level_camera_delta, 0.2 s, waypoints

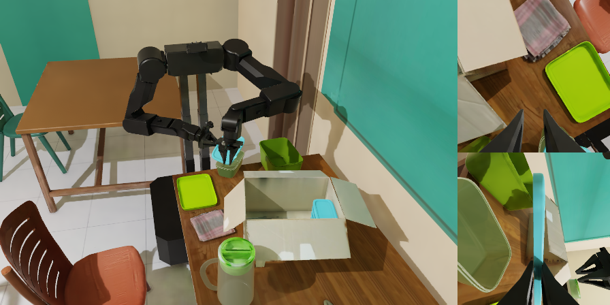R -53 948 1460, 90 15 -41, 2 -95 -31, 8. L -5 889 1229, -10 96 -27, -95 0 33, 22. Camera 1105, 0 57 83, 100 0 0

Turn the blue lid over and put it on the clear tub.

R523551531474492513492 L501498499500500500501
